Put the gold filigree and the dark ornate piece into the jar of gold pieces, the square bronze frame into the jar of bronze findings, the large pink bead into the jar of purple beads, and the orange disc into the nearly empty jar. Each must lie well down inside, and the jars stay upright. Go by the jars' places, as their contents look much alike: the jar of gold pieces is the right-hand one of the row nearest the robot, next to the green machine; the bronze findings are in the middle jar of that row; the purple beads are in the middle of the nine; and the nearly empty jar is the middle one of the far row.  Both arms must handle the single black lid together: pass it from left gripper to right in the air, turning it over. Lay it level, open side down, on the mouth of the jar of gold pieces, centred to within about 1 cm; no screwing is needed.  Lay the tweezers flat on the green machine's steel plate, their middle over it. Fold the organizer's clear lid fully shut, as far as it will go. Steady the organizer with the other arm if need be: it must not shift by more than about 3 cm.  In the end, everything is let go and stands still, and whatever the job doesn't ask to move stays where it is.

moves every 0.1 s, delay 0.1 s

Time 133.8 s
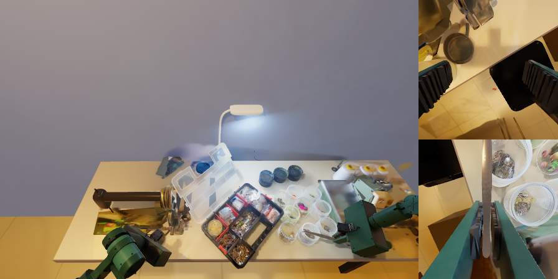C545 R619698317477597505533503595009e634641246 L455698310513597521585500448081e408641238 E500545

R505494503500518499500
R506494503499518500500
R506495504499518500500
R507495505500518499500
R508496506500518499500
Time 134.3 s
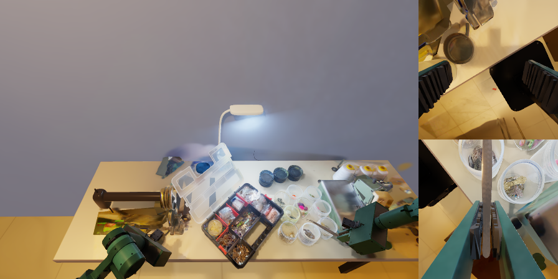C545 R623695318481598511563503577009e627642244 L455698310513597521585500448081e408641238 E500545

R509497507500518500500
R509497508500518500500
R510498509500518499500
R510498509500517499500
R510499509499516500500
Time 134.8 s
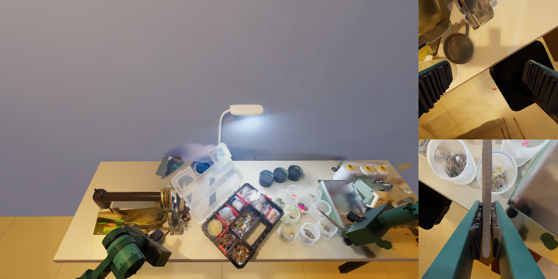C545 R628694322488598517586502551009e620644247 L455698310513597521585500448081e408641238 E500545

R510500509499516500500
R510500510500516499500
R510500510500515499500
R510500509500515500500
R510500509500516500500
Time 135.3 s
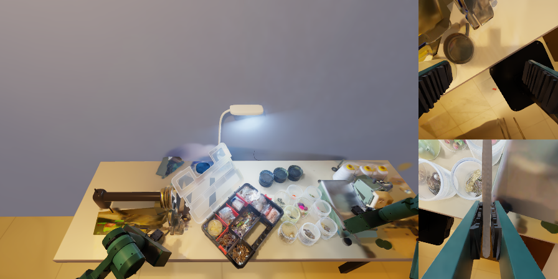C545 R634693327494598518597502523009e614644253 L455698310513597521585500448081e408641238 E500545

R510500509500516499500
R510500510500515499500
R510501510500515500500e498499511
R510500510500516500500e499499511
R509504508499513499500
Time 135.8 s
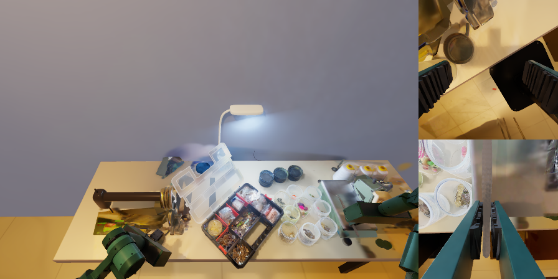C545 R639694331501598519600501492009e610644259 L455698310513597521585500448081e408641238 E500545

R507507507500511499500
R503510503500506500500
R500513501
R501508500
R500503500e507501495
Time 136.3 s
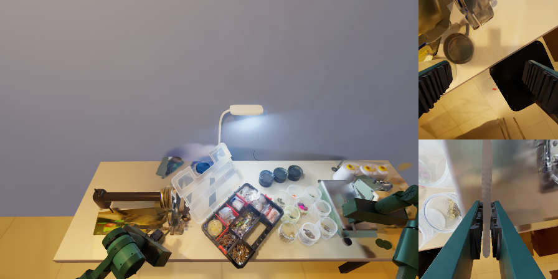C545 R642698334504598518598500478009e608644261 L455698310513597521585500448081e408641238 E500545

R500503500e507501495
R501503500
hold
hold
R501500500500500500515
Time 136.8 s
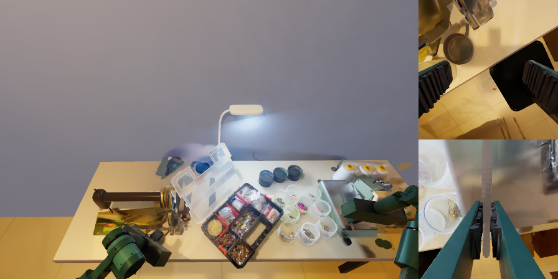C545 R642699334503598519598501479009e610644261 L455698310513597521585500448081e408641238 E500545

R501500500500500500515
R500501500500500499508
R502501499
R502496499
R501491499
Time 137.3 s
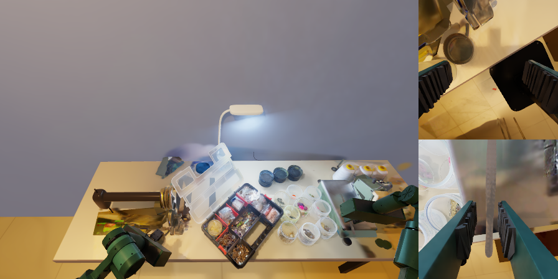C545 R641699335504598519598500480023e609644261 L455698310513597521585500448081e408641238 E500545

R500488499500500500540
R500488500500500500540
R501489500500500500540
R501488501500500500535e509499502
R500488501500500500524e509499502
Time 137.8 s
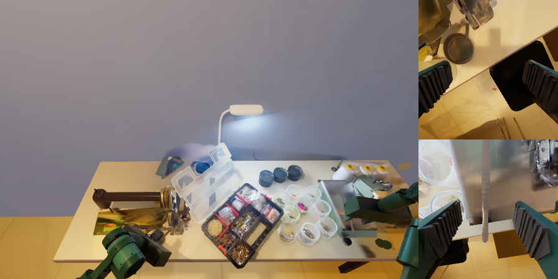C545 R642693333504598518598500479062e611643262 L455698310513597521585500448081e408641238 E500545

R500488500500500500513
R500489500
R500489500
R500493500
hold
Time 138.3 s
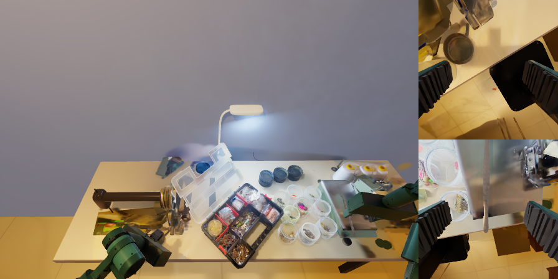C545 R642687333504598518598500479080e613643263 L455698310513597521585500448081e408641238 E500545

hold
hold
R491504500500498502500e497501498
R463513499501493509500e488502492
R426521496502487517500e475503484
R394522491503483525500e465502478
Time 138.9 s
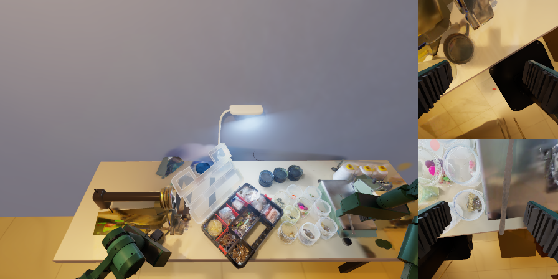C545 R630690334493598520599510486080e609643261 L455698310513597521585500448081e408641238 E500545

R370514486505481531500e457500474
R356498481507483536500e451496470
R352478478508486539500e449492470
R360458477509489540500e449487471
R377443480509494540500e452484473
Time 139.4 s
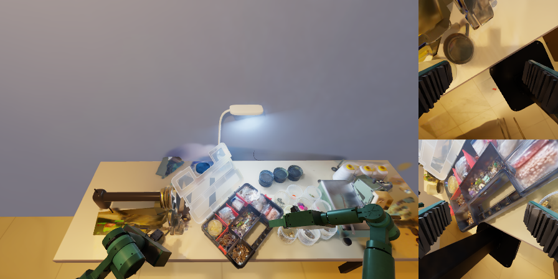C545 R557688327431569521572566521080e586641247 L455698310513597521585500448081e408641238 E500545

R399436486507499536500e457482477
R425438491506501530500e464482482
R450449495505502523500e473485487
R473469498502502514500e484490493
R492489499500501505500e487494500
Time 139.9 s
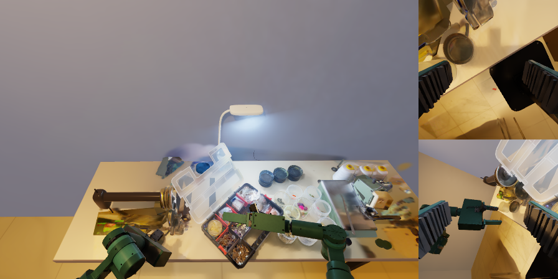C545 R514659322405519526527591532080e568634237 L455698310513597521585500448081e408641238 E500545

R499498499e487496503
Re486497504
Re486497505
Re486497505
L498504503500500500464
L496507507501500500464
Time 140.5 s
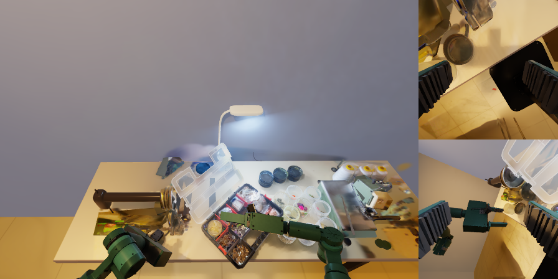C545 R513658322405516526525591532080e568634236 L456699310513597521585499448076e407641238 E500545

L496508509501500501473e483504516
L497508508500500501485e480504520
L495508509500500500495
L496508509
L497508508
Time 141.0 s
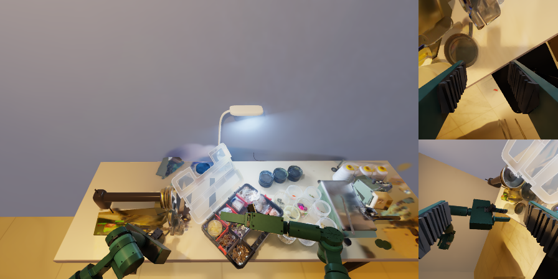C545 R513658322405516526525591532080e568634236 L453704314513597521586500448046e401642244 E500545

L497508507e488501513
L498504504e487501512
L498504504
L498507505
L498506504
